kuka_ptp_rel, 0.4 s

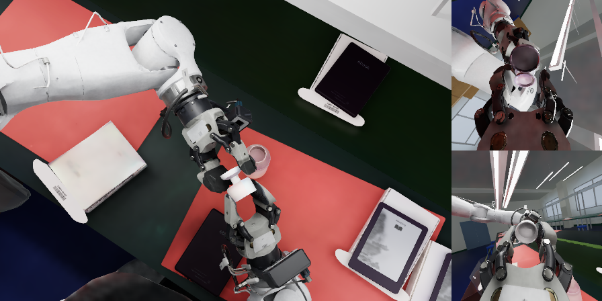R joints -95 -81 61 -96 -81 -36 -41, 327 40 298, 46 63 63, 88 -43 -21, 45. L joints 15 -46 -2 -78 -79 26 -80, 341 63 301, -45 -89 -11, 61 -40 68, 52. Camera 208 -2 1017, 22 14 -97, 53 -85 0

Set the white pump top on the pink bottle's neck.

R: PTP_REL {A1 0.05, A2 -0.05, A3 0.01, A4 0.02, A5 0.03, A6 0.06, A7 -0.13}
R: GRIP(0.0)
L: PTP_REL {A1 -0.74, A2 -0.19, A3 1.13, A4 0.22, A5 -0.46, A6 -0.36, A7 -0.27}
L: GRIP(0.0)
